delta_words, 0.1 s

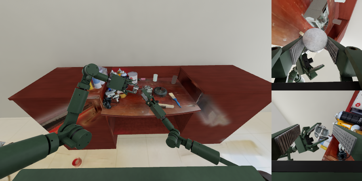R 51 431 536, -58 -45 68, -7 86 51, 75. L -7 425 569, 74 59 32, 38 -76 53, 49. Base. Camera 616, 0 61 79, 100 1 0

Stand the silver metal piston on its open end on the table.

R right 33 up 7 near 2 tipaway 0 open 1 L left 5 down 10 away 4 tipaway 5 cw 3 tipleft 10 close 41 B500500500
